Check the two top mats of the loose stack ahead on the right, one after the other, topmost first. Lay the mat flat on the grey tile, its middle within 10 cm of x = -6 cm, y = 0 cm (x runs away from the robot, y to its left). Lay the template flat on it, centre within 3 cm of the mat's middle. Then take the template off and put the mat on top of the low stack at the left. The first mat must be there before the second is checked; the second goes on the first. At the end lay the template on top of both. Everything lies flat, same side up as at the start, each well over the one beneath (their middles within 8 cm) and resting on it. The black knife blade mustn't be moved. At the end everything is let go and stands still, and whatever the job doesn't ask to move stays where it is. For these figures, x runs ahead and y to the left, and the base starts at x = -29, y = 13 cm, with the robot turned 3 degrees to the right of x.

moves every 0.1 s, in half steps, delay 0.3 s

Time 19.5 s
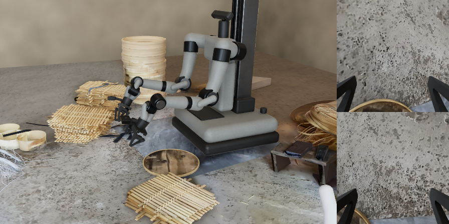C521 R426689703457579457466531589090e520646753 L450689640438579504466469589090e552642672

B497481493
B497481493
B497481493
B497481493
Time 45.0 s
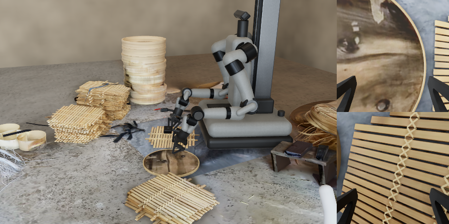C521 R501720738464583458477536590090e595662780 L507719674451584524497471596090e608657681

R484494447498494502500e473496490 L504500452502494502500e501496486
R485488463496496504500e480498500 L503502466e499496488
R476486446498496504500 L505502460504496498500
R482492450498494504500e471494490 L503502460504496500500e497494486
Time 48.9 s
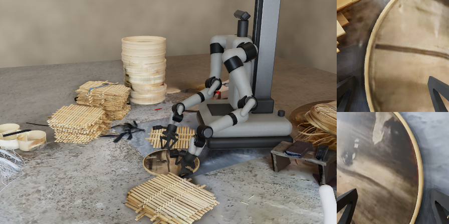C521 R495728693471580447461541582090e568650763 L512730635447583518483469593090e602650668

R502512502 L504508502
R506514502 L504506502
R506518502 L502502502
R506518506
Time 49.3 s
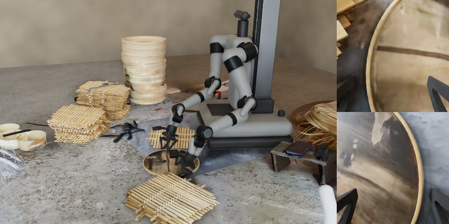C521 R495729692471580447461541582089e567649763 L512730634447583518483469594088e601650668

R514520505 L502504502
R508514503 L500504502
R508512503 L502504502
R510516505 L502506502
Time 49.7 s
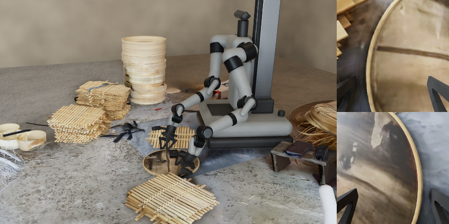C521 R494729692470579447460541582089e566649763 L512730634447583518483469594088e601650668

R510516505 L500508502
R510516505 L500508502
R500500500500500500500 L500500500
R500500500 L500500500
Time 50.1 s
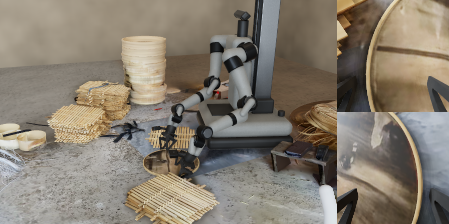C521 R494729692470579447460541582089e566649763 L512730634447583518483469594088e601650668

R496498502
R504506504
R506506502
R506508502
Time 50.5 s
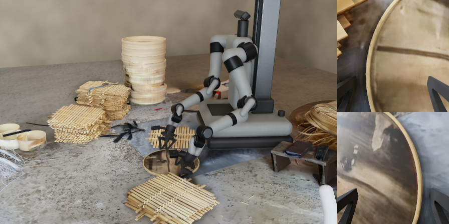C521 R493729692470579446460541582089e565648763 L512730634447583517483469594088e601650668

R504506502
R506506502
R504504502
R502506502
R502504502
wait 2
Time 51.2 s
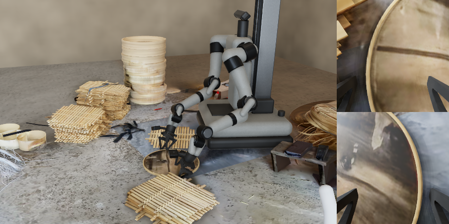C521 R493729692470579447460541582089e566649763 L512730634447583517483469594088e601650668

hold
R504502500 L500500502
R506500498 L500498504
R512500495 L499498512
R521504490502502498500 L499502516
R519508485 L500506520
R514506479 L500506522
R509494469 L496506528
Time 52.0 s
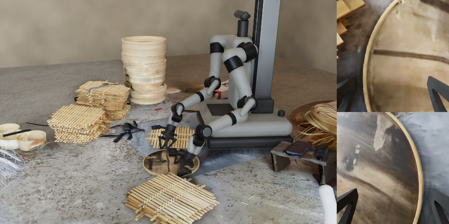C521 R494728692470579447460540583089e566649763 L511729635446583517484470594088e601650668

R507492468 L493508534
R509488459 L491510543
R512484449494498500500 L490512551508502501500
R514482449490498497500 L488510555510504501500
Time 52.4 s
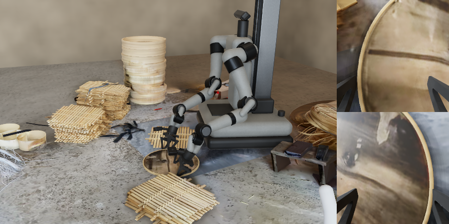C521 R496729690470581450461538584089e567649761 L510729637447583515482472594089e602651670

R516482451488498497500 L487510557512504503500
R514478453488496497500 L487506557514506503500
R514476453486496497500 L487504557514506503500
R514458453486496497500 L487486557514506503500
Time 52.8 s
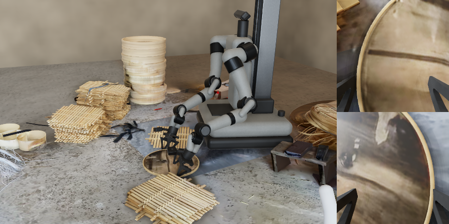C521 R496730689468582453462534586090e566648759 L510730637447584510480476595091e602652671

R514440453486496497500 L487466557516506503500
R514436451484496497500 L482458553516506505500
R516442451484496497500 L480460553515508507500
R520462453484496495500e522504482 L482478553515508507500
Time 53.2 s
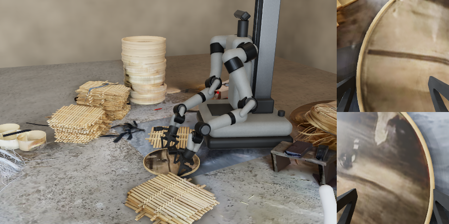C521 R496727690468583455462533587090e568648759 L512728638449585510479477595091e603652671

R524478454484496495500e516502481 L484492553516506505500
R524486454484494495500 L486500553516506505500
R518482453484494495500 L484500553516506505500
R516480453484494497500 L480498553515506507500
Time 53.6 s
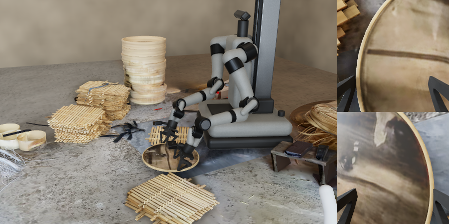C521 R495720689467582454462533587090e571650759 L511722638448585510480476595091e605652671

R516480453484494497500 L478496552515506507500
R516480453484494497500 L478496552515506507500
R518480453484494495500 L480496553515506507500
R516480469484496495500 L477496568515508507500
R517480485484498497500 L475494584515510507500
R518484481486496497500e515512507 L476496580516508505500e501512516
R523488464486494495500e502504504 L483500565516506505500e499508512
